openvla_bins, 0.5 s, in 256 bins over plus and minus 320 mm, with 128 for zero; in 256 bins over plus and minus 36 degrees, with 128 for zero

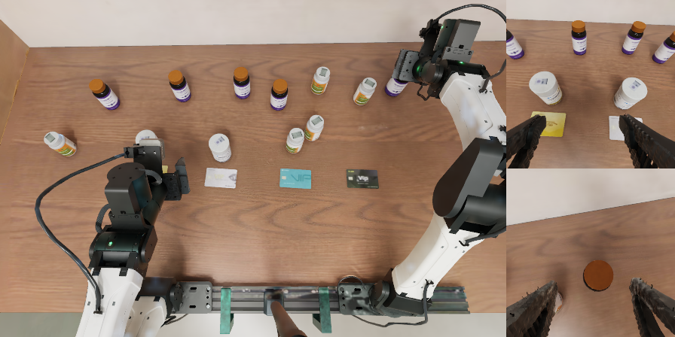R 416 -269 767, 14 -40 90, 98 19 -7, 70. L -198 -12 657, 1 -58 82, 100 0 -2, 69. Camera 788, -2 -33 -94

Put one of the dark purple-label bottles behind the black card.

130 127 138 128 128 128 189 128 128 128 128 128 128 189
